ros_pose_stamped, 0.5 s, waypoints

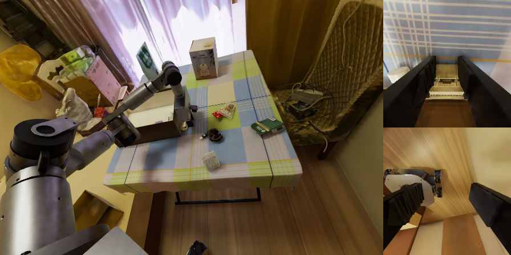R 439 -445 -1, -30 2 -95, 1 -100 -2, 72. L 669 453 12, -1 0 -100, -85 -53 1, 32. Base. Head 35 55. Camera 291 27 596, 44 51 -74, 50 -82 -27
right_pose: {position: {x: 0.4393, y: -0.4447, z: -0.0012}, orientation: {x: -0.988, y: -0.008, z: 0.152, w: 0.009}}
right_gripper: {position: 0.0719}
left_pose: {position: {x: 0.6689, y: 0.4532, z: 0.0122}, orientation: {x: 0.875, y: -0.485, z: -0.006, w: 0.001}}
left_gripper: {position: 0.0319}
base: {forward: 0.0000, left: 0.0000, turn_left: 0.000}
head: {pan: 0.605, tilt: 0.952}

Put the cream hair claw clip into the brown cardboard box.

left_pose: {position: {x: 0.6858, y: 0.4312, z: 0.1147}, orientation: {x: 0.875, y: -0.484, z: -0.010, w: -0.002}}
left_gripper: {position: 0.0272}
